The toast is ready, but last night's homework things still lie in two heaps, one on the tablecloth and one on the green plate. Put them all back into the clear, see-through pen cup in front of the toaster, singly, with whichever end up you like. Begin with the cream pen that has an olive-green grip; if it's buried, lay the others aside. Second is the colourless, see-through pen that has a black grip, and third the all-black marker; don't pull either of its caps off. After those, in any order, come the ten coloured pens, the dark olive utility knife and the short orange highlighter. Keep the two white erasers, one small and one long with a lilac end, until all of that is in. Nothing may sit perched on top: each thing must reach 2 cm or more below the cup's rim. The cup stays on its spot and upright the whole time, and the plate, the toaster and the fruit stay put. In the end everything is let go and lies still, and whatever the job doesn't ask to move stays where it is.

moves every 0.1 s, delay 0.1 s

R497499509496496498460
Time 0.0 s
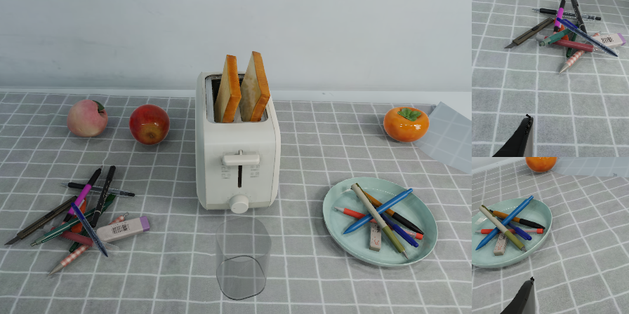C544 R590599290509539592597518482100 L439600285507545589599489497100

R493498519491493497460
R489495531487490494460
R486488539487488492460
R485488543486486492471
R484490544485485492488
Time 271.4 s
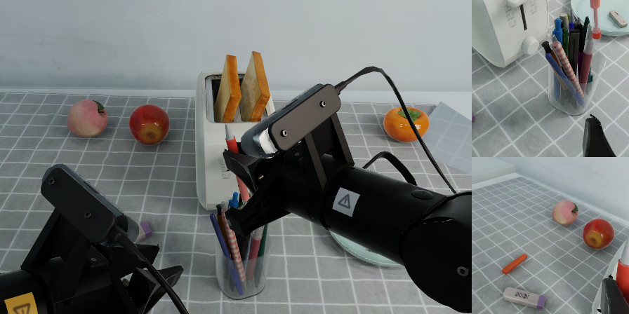C544 R502569325434530569570491570010 L487583301553556563576501435027

R492487498502499506500
R491487497502498507500
R491486497503498506500
R491486498503498507500
R490486497503498506500
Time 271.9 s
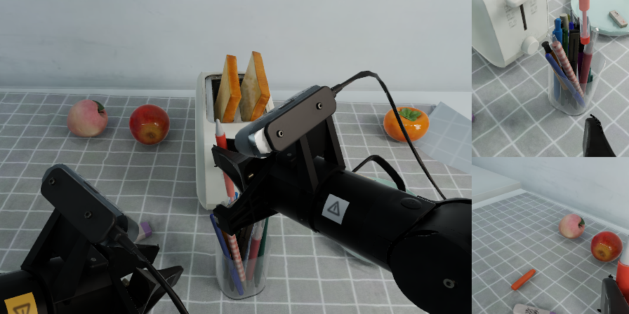C544 R499567324432524569570495571010 L487583301553556563576501435027

R493487498502499505500
R496489498502499503500
R498489499
R499490500
R499491499
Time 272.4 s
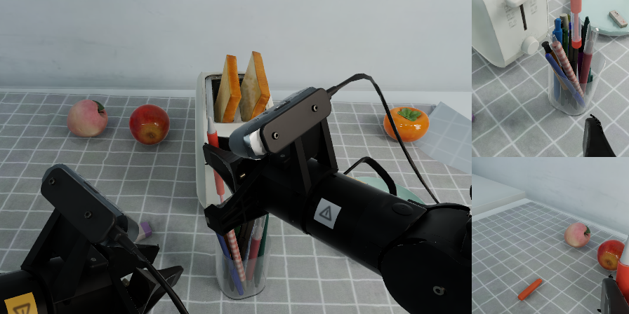C544 R497566324430520569570497572010 L487583301553556563576501435027

R499490499
R499491499
R499492500
R500492500
R500492500
R500494500
R500496500
hold
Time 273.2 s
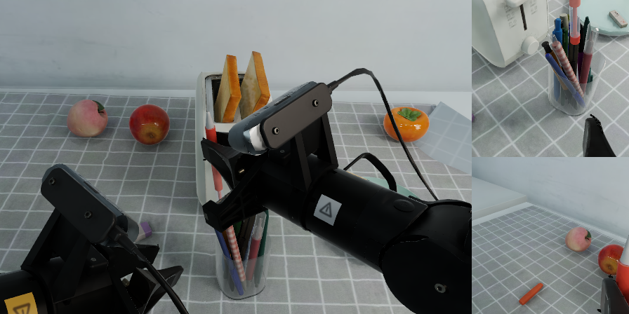C544 R496564324430519569569497572010 L487583301553556563576501435027

hold
hold
R501509499498499499500
R502518497497498497500
R503524497497498497500
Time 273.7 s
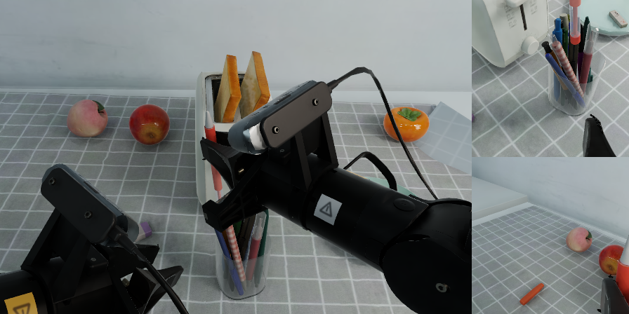C544 R496564323429519568569497573010 L487583301553556563576501435027

R505530498497499497500
R505532499
R505533500
R504533501
R504532500
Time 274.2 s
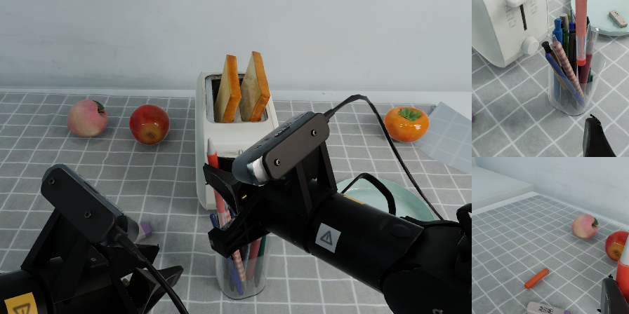C544 R497572321428522566567497574010 L487583301553556563576501435027

R505530501
R505529500
R505528500
R505528500
R505528500
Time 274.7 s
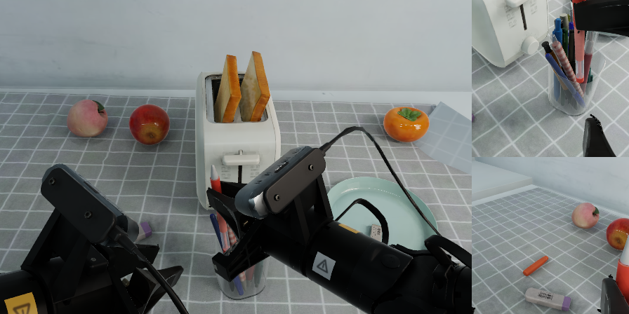C544 R497580321428521566567497574010 L487583301553556563576501435027

R506532499498501498500
R507537499497501496500
R508542498495501495500
R508546497494501493500
R509549497493501492500
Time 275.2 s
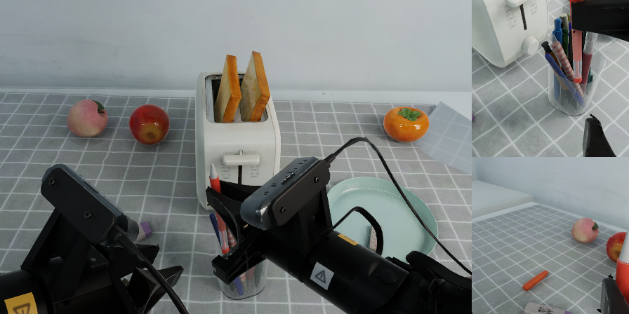C544 R497580322427512567568498574010 L487583301553556563576501435027

R509552496492500491500
R509551496491500490500
R510552495490500489500
R511555495490501488500
R511557495489501488500
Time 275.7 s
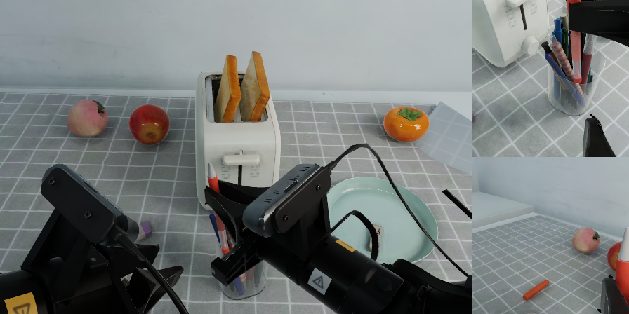C544 R497580322426506567567498574010 L487583301553556563576501435027

R511559495489501488500
R511558495488501487500
R512558495488501486500
R512558494487501486500
R512558494487501486500
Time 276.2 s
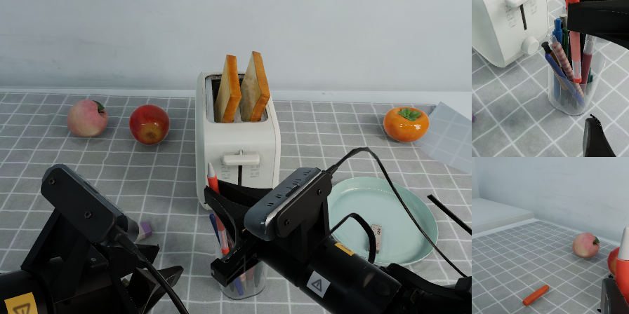C544 R496580322426503568568498574010 L487583301553556563576501435027

R512558495487501486500
R512558495487501485500
R512558495487501485500
R511558494487501485500
R511558494487501485500
R512558494487501485500
R511554494488501486500
R511553494488501486500
R511553494488501486500
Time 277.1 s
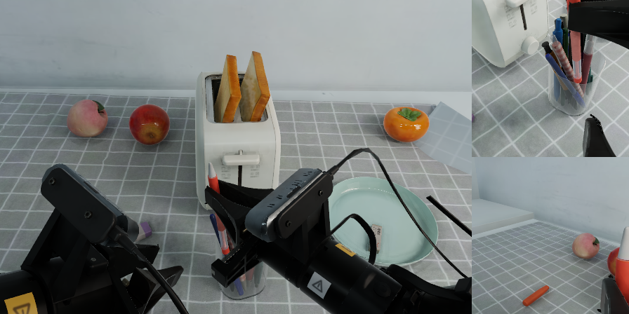C544 R497580322426503568568498574010 L487583301553556563576501435027

R511552494488501486500
R511552494488501486500
R511552494488501486500
R511553494488501486500
R511553494488501486500
R511553494488501486500
R511552494488501486500
R511552494488501486500
R511552494488501486500
R500500500500500500500
hold
R500509500
R501512500497500497500
R502506501497501497500
R502501503496501497500
R503501507494503497500
R504502511493504497500
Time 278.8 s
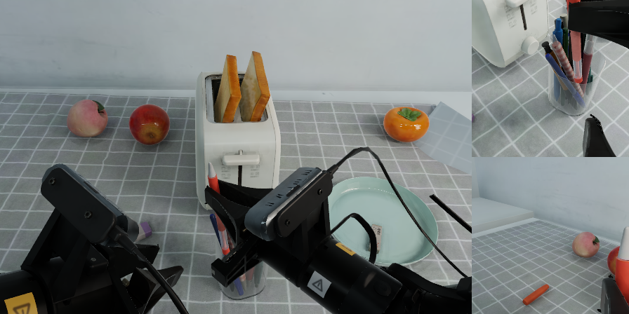C544 R497580322426505568568498574010 L487583301553556563576501435027

R506504514492506497500
R507505516492507497500
R508511512494506498500
R506511507498504500500
R503507504502502503500
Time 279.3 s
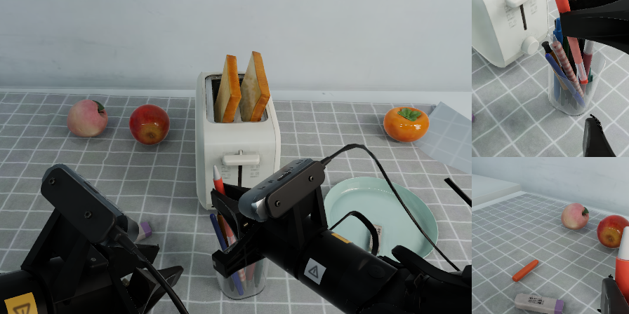C544 R498585325431518570572502570010 L487583301553556563576501435027

R504508501503501503500
R504508500503501504500
R504507500503501504500
R503506500503501504500
R502505499504500504500
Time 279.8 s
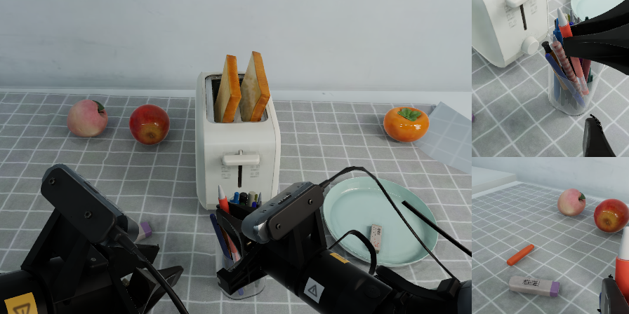C544 R500593325432519571573502569010 L487583301553556563576501435027

R501499500504500504500
R501498500504500504500
R501498500503500503500
R501499500503500503500
R500497500503500503500
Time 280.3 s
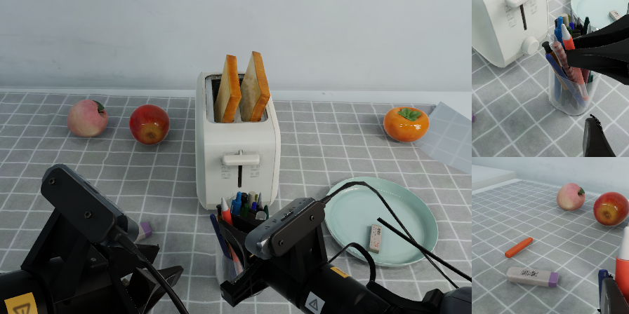C544 R501598324432518571573502569010 L487583301553556563576501435027

R500497500503500503500
R500498500503500503500
R501500499502500503500
R501499499502500503500
R500497499502500503500
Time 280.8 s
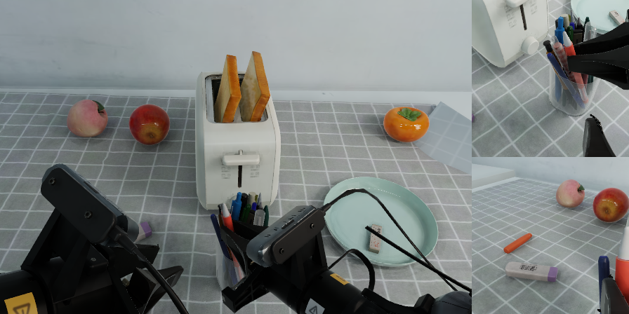C544 R501600324432518571573502569010 L487583301553556563576501435027

R500495500503500503500
R499494500503500503500
R499493500503500503500
R499492500502500502500
R499493501502500502500
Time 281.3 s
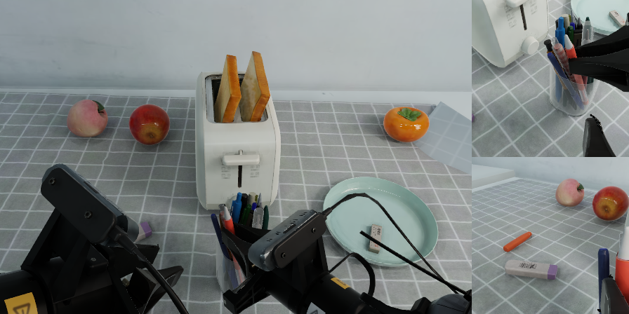C544 R501601324432517571573502569010 L487583301553556563576501435027

R499494501
R499494501
R499495500
R500497500
R500497501
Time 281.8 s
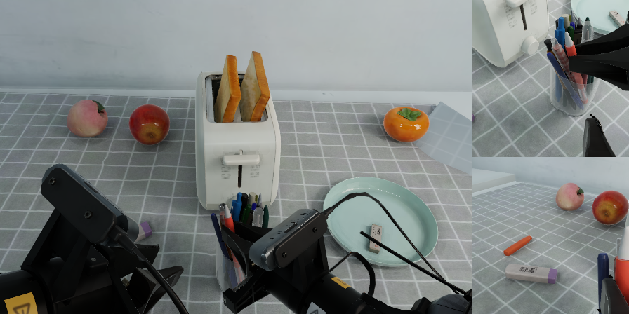C544 R501600324432516572573503569010 L487583301553556563576501435027

R500497500
R500498500
R500498500
hold
hold
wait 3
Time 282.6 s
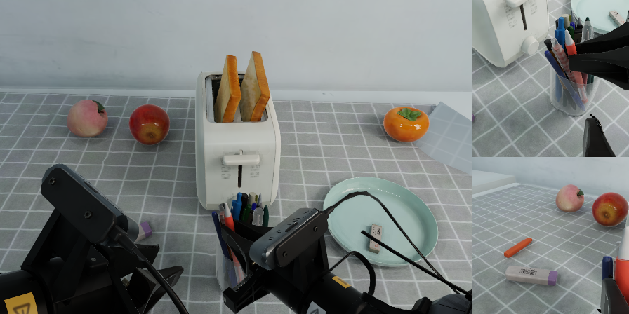C544 R501599324432515572573503569010 L487583301553556563576501435027

R500500500500500500514
R500500500500500500510
R499500500500500500505
hold
hold
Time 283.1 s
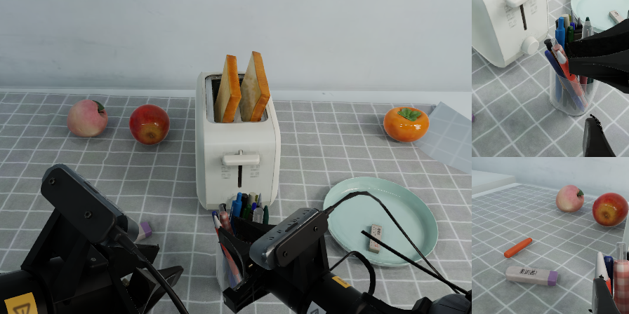C544 R501599324432515572573503569020 L487583301553556563576501435027

hold
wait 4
R506490494498500498500 L494504508497496502500
R512480488497500497500 L488507516494493504500
R522477482494500494500 L483511522491489505500
R529481480492501490500 L480515524489488506500
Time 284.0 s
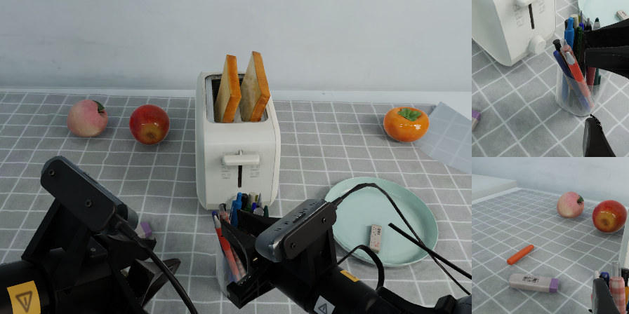C544 R503593322432515571573503569020 L485583303550559564578501438027

R530487481491501489500 L481516522488488505500
R536496484489503487500 L481516522488489504500
R543503487487505487500 L481516522488488504500
R545507489487506486500 L482515521488489504500
R546508489486506486500 L482516521488488504500
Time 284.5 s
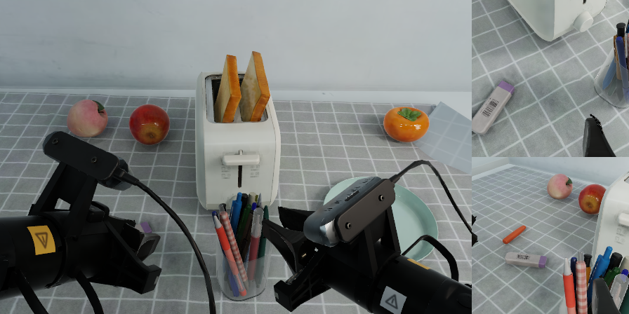C544 R516585316437531571575502566020 L478588313536570562587498451027

R546508488486506486500 L480516522487488504500
R544508488486505488500 L480516521488489503500
R542506488486506489500 L477517525486488504500
R540503489487507490500 L475519528484486504500
R527501493491505492500 L481516520487489503500
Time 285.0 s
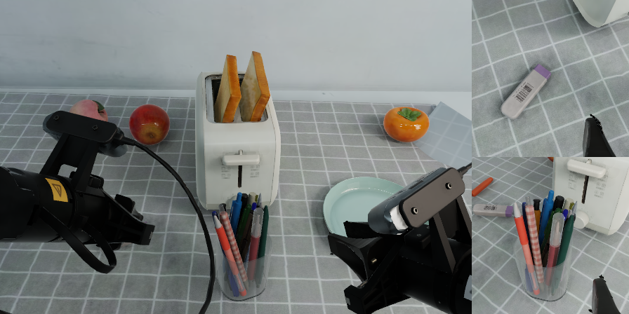C544 R533586311449553568580501559020 L470593323523580555594496466027

R515502496495503495500 L480516520487489502500
R507502499498502497500 L478518523486488502500
R504500501 L481515519488489502500
R503500501 L479516520487489502500
R502500501 L477518523485488502500
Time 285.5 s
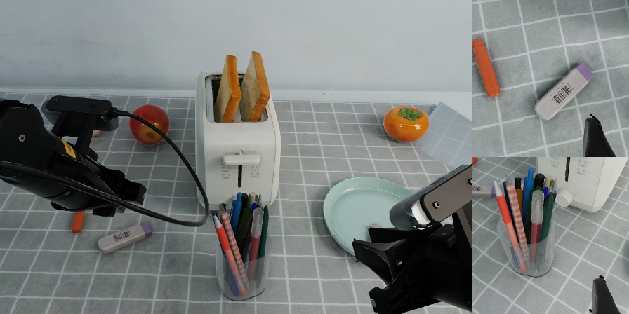C544 R538587310454559566582500557020 L463598333514589544598494481027

L479515519487490502500
L478516519486489502500
L476517522485488502500
L479516519487490501500
L479516517487490501500
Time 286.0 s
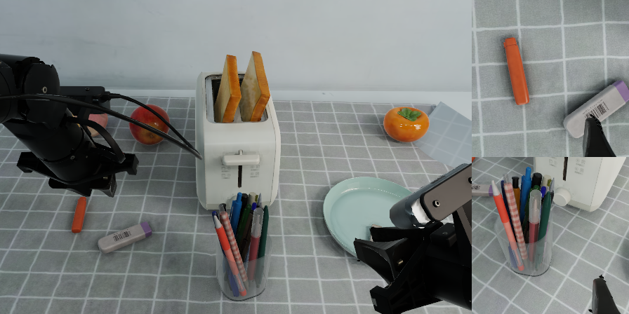C544 R539586310455559566583500556020 L455603343507595531600494496027

L481515515487491501500
L482513514487492501500
L484512511489493501500
L488509504492495501500
L490508503493496501500
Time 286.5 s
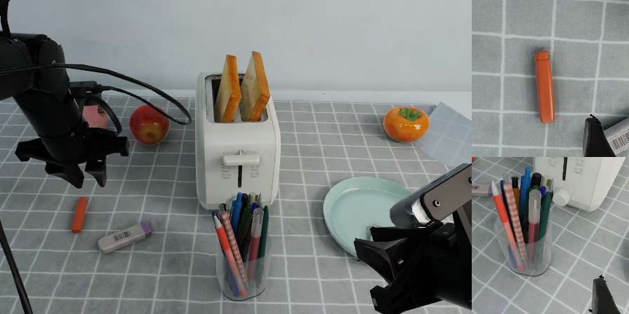C544 R539586310455559567583500556020 L449607351503598518600495507027

L490507503493496501500
L490507504494496500500
L490507502494496500500
L490507502494496501500
L491507502494496501500
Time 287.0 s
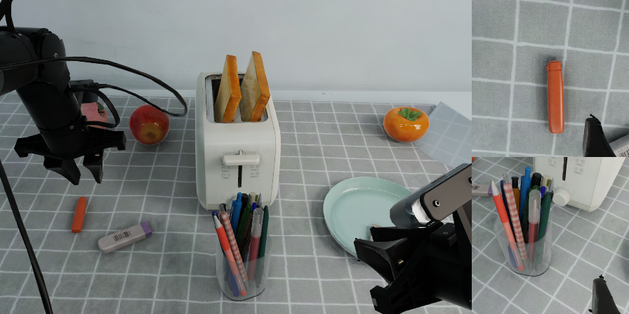C544 R539586310455559567583500556020 L447609354502599514599496510027

L491507502494496501500
L492506500495497500500
L494505498496498500500
L495504496497498500500
L496503496497499500500
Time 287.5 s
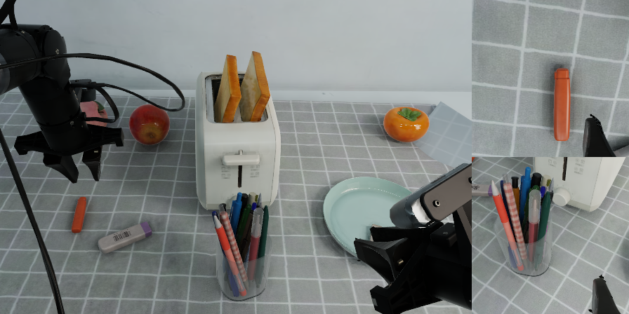C544 R539586310455559567583500556020 L445610356502599511599497513027

L496503496497499500500
L496503496497499500500
L497503497
L499502498
hold
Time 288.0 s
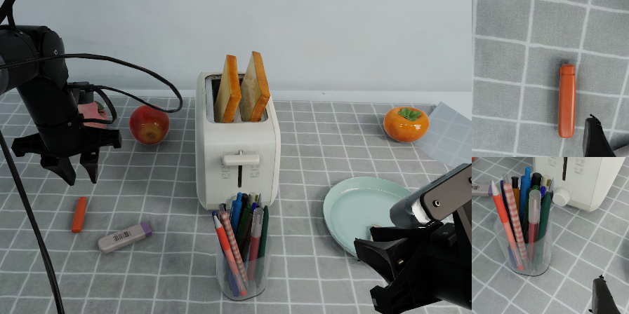C544 R539586310455559567583500556020 L444611355502600509599497514027

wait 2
L492511503498499501500
L484521507495499501500
L483530506494499501500
L486531504495500501500
L492526502496501501500
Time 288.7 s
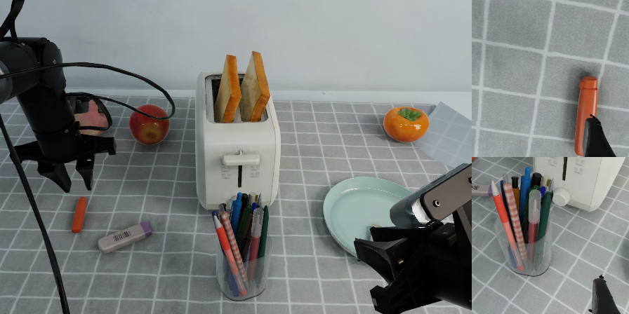C544 R539586310455559567583500556020 L440618356501600503599498517027

L495519504
L497515504
L498512504500502500500
L499511504
L499510503
